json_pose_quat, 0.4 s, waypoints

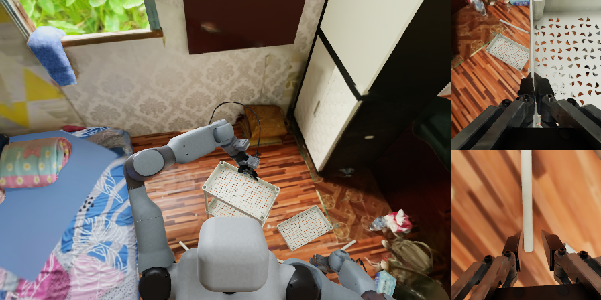R 137 -501 56, 2 6 -100, 96 -28 0, 26. L 437 -136 556, -33 -55 -77, -86 51 0, 3. Camera -101 27 1624, 55 -2 -84, 0 -100 2
{"right": {"position": [0.137, -0.501, 0.056], "rotation": [0.018, -0.799, -0.601, -0.029], "gripper": 0.026}, "left": {"position": [0.437, -0.136, 0.556], "rotation": [0.297, 0.464, -0.817, 0.169], "gripper": 0.003}}

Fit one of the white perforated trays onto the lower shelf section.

{"right": {"rotation": [0.019, -0.798, -0.601, -0.028]}, "left": {"position": [0.437, -0.136, 0.544], "rotation": [0.279, 0.467, -0.824, 0.161], "gripper": 0.000}}
